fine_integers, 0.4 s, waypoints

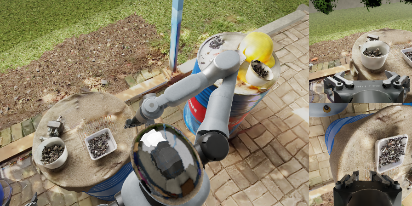R 356 -41 113, 32 35 -88, 17 89 42, 27. L 297 481 193, 77 -26 -59, -33 -94 -1, 102. Camera -81 80 1117, 42 -28 -87, -55 -83 0
35626,-4084,11253,3420,27722,5833,2747,29742,48068,19336,26375,-4587,13473,10180

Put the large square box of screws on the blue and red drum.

35674,2677,9076,2621,27835,6233,2790,29742,48068,19335,26375,-4587,13473,10180
